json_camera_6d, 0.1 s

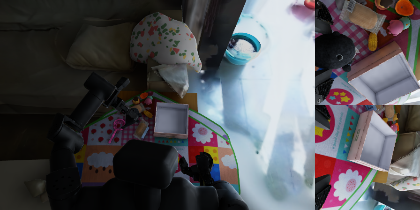R 169 246 1201, -19 -42 89, 97 -23 9, 82. L -138 61 1288, 49 51 71, 67 30 -68, 63. Camera 1307, 1 -44 -90
{"right": {"position": [0.169, 0.246, 1.201], "rotation": [-0.165, -0.877, -0.451, 0.969, -0.230, 0.094], "gripper": 0.082}, "left": {"position": [-0.138, 0.061, 1.288], "rotation": [0.559, -0.805, 0.198, 0.671, 0.300, -0.678], "gripper": 0.063}}

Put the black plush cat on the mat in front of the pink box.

{"right": {"position": [0.135, 0.230, 1.197], "rotation": [-0.307, -0.832, -0.462, 0.912, -0.396, 0.108], "gripper": 0.082}, "left": {"position": [-0.135, 0.073, 1.282], "rotation": [0.646, -0.752, 0.133, 0.600, 0.392, -0.698], "gripper": 0.023}}
